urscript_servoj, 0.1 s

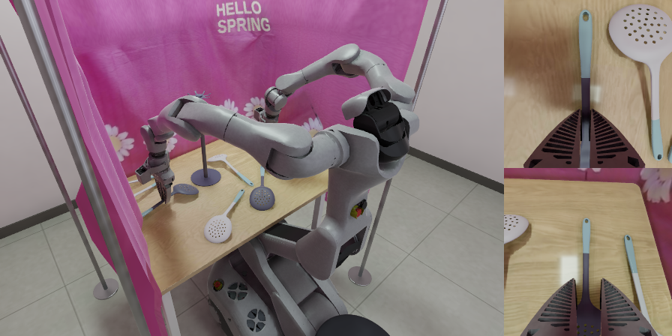R joints 27 -35 -136 -87 154 -27 -45, 631 -230 81, 34 -13 -93, -5 -99 12, 43. L joints -21 26 153 -57 121 -11 51, 631 322 35, 9 -1 -100, 99 12 9, 14. Camera -391 696 897, 63 -53 -57, -64 -77 0
servoj([0.4681, -0.6052, -2.3665, -1.5217, 2.6873, -0.4632, -0.7862]) # right
rq_move(164) # right
servoj([-0.3711, 0.4474, 2.6714, -0.9999, 2.1168, -0.1954, 0.8841]) # left
rq_move(226) # left

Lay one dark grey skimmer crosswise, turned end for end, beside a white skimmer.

servoj([0.4518, -0.6005, -2.3673, -1.5110, 2.6765, -0.4573, -0.7783]) # right
rq_move(162) # right
servoj([-0.3710, 0.4468, 2.6713, -0.9995, 2.1137, -0.1963, 0.8831]) # left
rq_move(162) # left
